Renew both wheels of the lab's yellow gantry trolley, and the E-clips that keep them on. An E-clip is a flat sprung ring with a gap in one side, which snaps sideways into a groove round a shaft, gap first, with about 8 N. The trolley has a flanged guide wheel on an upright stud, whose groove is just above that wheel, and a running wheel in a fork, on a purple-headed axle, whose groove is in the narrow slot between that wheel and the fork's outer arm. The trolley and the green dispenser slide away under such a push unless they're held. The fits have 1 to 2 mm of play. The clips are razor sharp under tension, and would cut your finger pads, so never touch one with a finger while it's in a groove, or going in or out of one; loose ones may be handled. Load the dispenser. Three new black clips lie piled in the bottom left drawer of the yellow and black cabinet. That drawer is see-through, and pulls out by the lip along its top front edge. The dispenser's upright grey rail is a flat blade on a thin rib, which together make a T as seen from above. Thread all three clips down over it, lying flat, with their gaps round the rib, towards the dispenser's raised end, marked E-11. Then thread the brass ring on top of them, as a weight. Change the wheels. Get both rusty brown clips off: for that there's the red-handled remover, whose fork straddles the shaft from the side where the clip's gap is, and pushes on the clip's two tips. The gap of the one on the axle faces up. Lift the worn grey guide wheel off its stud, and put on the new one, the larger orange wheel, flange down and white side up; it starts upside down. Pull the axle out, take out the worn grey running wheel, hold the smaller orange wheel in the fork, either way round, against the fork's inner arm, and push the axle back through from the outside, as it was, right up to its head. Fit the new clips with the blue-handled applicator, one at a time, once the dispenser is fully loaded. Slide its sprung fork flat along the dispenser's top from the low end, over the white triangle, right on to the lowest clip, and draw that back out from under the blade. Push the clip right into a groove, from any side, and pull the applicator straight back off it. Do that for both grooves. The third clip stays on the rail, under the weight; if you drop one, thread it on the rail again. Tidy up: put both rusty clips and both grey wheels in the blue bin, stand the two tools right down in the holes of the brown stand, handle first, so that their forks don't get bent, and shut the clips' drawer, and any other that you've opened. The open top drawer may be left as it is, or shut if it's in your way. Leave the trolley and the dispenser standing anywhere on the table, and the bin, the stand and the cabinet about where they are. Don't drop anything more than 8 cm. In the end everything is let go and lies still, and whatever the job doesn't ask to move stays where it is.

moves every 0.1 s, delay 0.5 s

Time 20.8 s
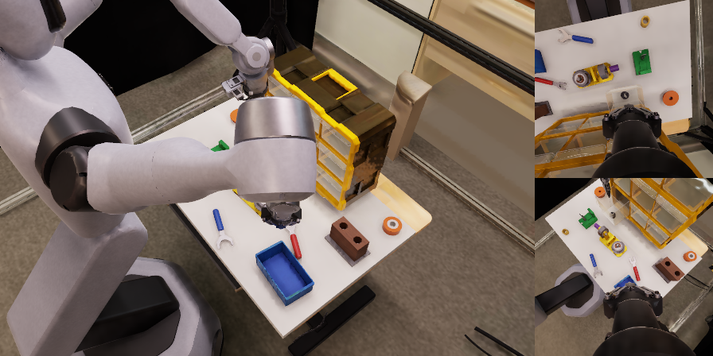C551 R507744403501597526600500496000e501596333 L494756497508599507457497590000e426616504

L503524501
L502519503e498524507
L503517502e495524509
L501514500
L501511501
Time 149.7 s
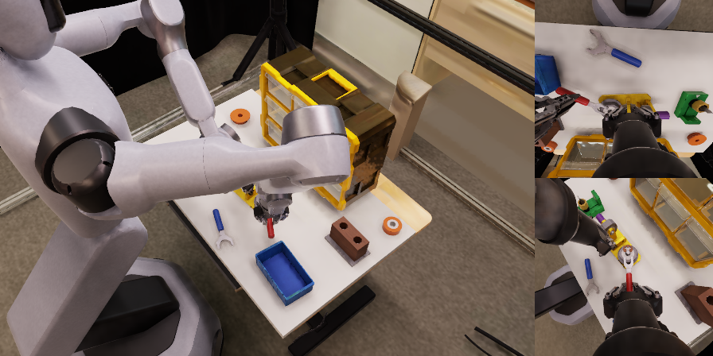C551 R501774425496597524599501512018e518625361 L486779457524594523432500573010e430656503

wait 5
R499500502
R498499505
R499499506
R500499507
R501500507
R501499508
R500499508
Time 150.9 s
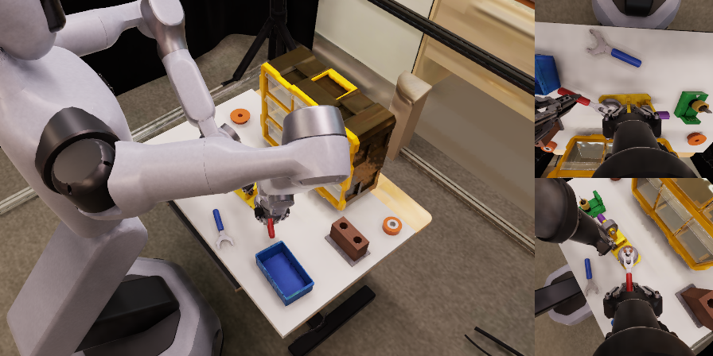C551 R500775426495597525599502513018e518625362 L486779457524594523432500573010e430656503

R500499509
R501499499
R502499492
R502499489
R501498494
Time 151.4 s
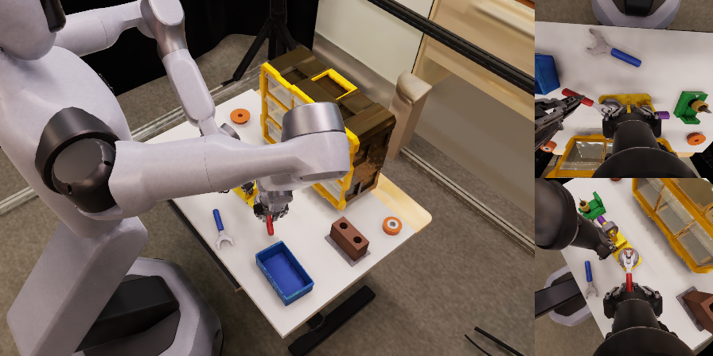C551 R500775429495597525599501513018e518626363 L486779457524594523432500573010e430656503

R502497495
R502496494
R503496493
R502496494
R503496495
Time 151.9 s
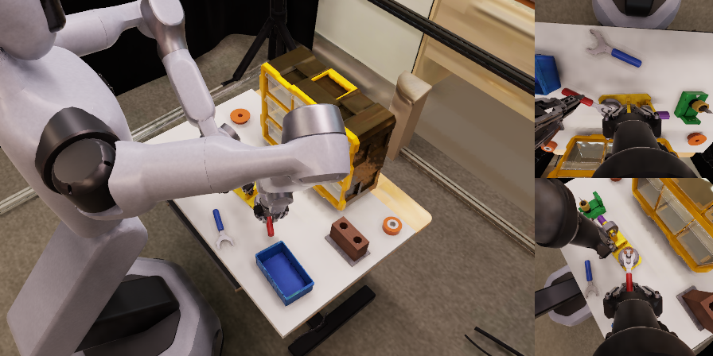C551 R500775427495597525599502513018e518626362 L486779457524594523432500573010e430656503

R502496498
R502497500
R501498501
R502498501
R502498501
